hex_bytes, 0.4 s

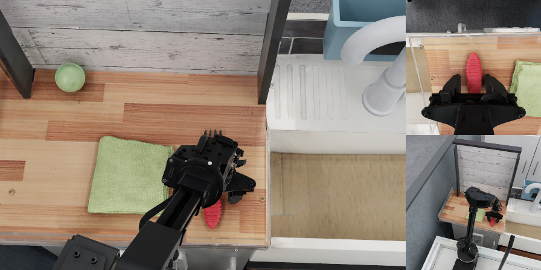R 14 750 183, 0 100 2, -100 0 4, 38. Camera 904, 0 94 33, 100 0 0

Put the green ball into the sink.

80A88C5AA7E56F97F5000
